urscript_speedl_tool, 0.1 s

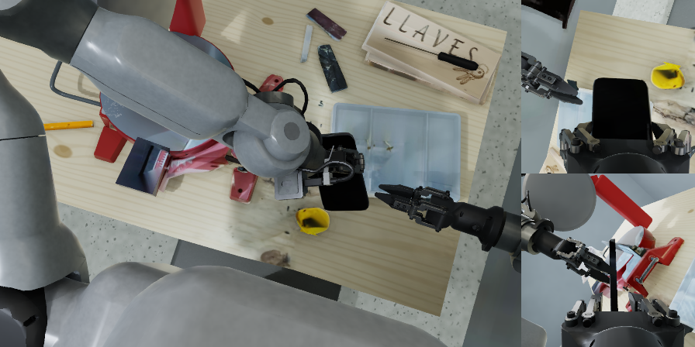R 218 811 130, -90 24 35, 40 77 50, 40. L 140 823 166, 46 89 0, -89 46 -2, 85. Camera 1020, 0 98 20, 100 0 0

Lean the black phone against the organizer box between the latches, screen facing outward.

speedl(in_tool([0.000, 0.000, 0.000, 0.00, 0.00, 0.00]), a=5) # right
rq_move(144) # right
speedl(in_tool([-0.002, 0.000, -0.006, 0.00, 0.00, 0.00]), a=5) # left
rq_move(128) # left
